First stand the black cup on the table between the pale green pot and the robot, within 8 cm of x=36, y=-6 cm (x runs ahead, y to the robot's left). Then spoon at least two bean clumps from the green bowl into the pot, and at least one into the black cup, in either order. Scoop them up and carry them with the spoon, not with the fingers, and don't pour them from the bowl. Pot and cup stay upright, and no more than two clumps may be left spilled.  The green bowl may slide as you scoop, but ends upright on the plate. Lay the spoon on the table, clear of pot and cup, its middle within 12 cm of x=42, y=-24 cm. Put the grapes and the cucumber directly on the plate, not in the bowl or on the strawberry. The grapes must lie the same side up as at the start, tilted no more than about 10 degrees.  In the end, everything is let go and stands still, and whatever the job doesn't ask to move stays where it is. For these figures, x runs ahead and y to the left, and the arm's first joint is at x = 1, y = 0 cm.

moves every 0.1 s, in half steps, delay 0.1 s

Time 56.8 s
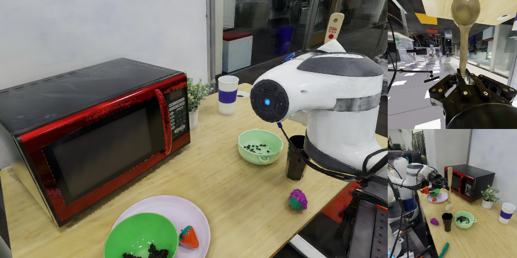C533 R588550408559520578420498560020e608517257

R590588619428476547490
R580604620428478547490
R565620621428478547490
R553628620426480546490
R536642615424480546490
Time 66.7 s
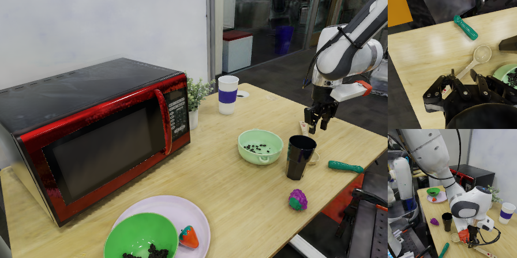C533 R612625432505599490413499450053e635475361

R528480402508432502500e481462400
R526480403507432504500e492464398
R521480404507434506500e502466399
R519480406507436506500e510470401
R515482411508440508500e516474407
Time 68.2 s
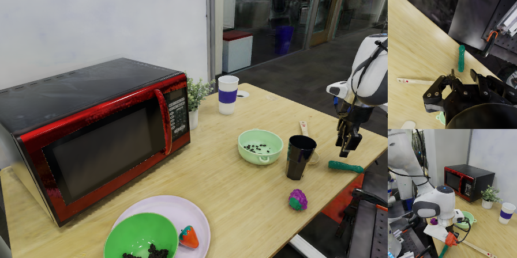C533 R616624404500600499473499404053e636467337

R499492487
R498492491
R499494496
hold
hold
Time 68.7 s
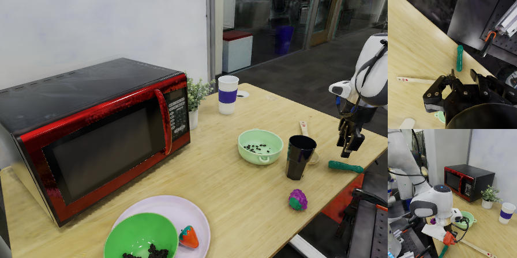C533 R616623403499600500473500404053e637467335

hold
R501504502
R501504502
R501504502
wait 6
R499500504
R499500504
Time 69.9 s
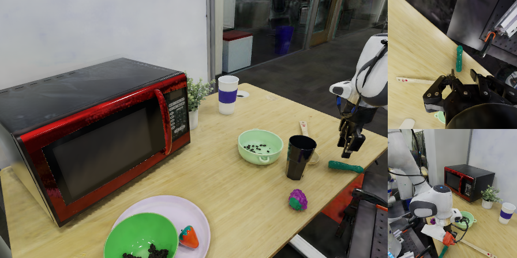C533 R616623402499600500473500404053e637467335

hold
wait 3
R513516497
R527534493
R529550491
R524562488
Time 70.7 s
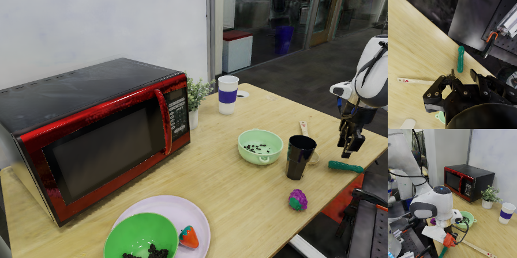C533 R617625403499600500473500404053e636468338

R514566487
R507568489
R502562492
R498554499
R497538503
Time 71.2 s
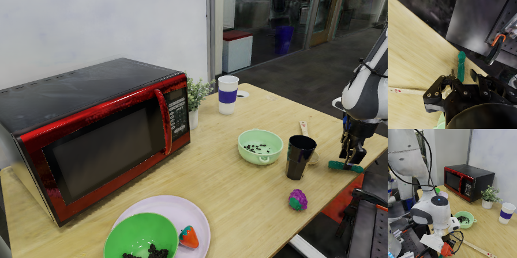C533 R620636401499600500473500404053e629471351

R501522504
R501510504
R499502504
hold
hold
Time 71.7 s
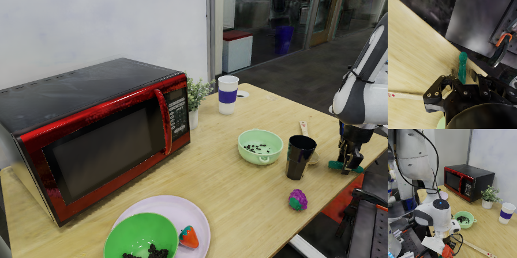C533 R620639402500600500473500404053e626474356

hold
hold
hold
hold
hold
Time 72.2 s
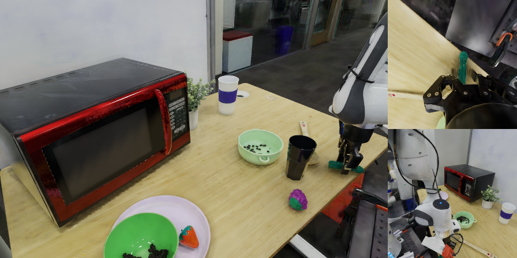C533 R620639402500600500473500404053e626474356

R500498500500500500460
R500498500500500500460
R500498500500500500460
R500498500500500500460
R500498500500500500469
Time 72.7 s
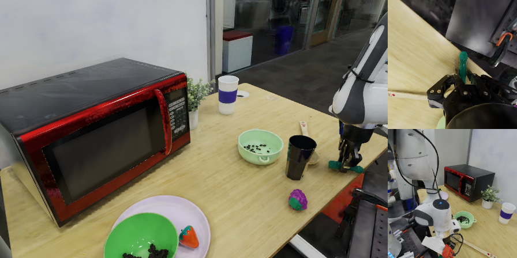C533 R620639402500600500473500404023e626474356

R500498500500500500477
R500498500500500500479
R500498500500500500479
R500498500500500500479
hold
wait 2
